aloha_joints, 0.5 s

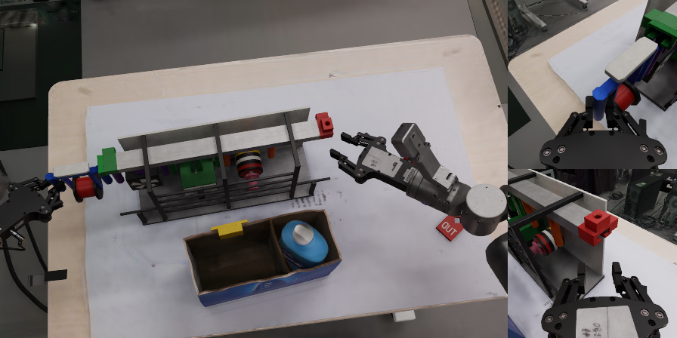R joints 24 54 -43 -75 51 -8 35, 532 -225 140, 64 72 -25, 75 -67 0, 31. L joints -17 56 29 -77 -44 6 -37, 532 297 128, 68 -60 -42, -66 -75 0, 14. Camera 175 -16 1030, 35 -5 -93, -13 -99 0
[-0.300, 0.973, 0.514, -1.349, -0.772, 0.106, -0.649, 0.20, 0.411, 0.945, -0.750, -1.315, 0.898, -0.140, 0.610, 0.45]

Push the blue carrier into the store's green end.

[-0.300, 0.969, 0.517, -1.357, -0.771, 0.110, -0.644, 0.00, 0.410, 0.949, -0.750, -1.316, 0.896, -0.136, 0.603, 0.46]
